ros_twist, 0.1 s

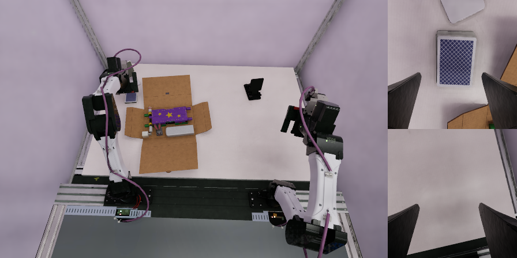R 236 -360 232, 76 -16 -62, -21 -98 0, 83. L 525 397 65, 60 9 -79, 15 -99 0, 86. Camera -187 29 930, 49 1 -87, 3 -100 0

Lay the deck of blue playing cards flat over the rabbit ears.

right_twist: {linear: {x: 0.000, y: 0.000, z: 0.000}, angular: {x: 0.00, y: 0.00, z: 0.00}}
right_gripper: {position: 0.084}
left_twist: {linear: {x: -0.004, y: 0.004, z: -0.001}, angular: {x: 0.02, y: -0.03, z: 0.01}}
left_gripper: {position: 0.087}
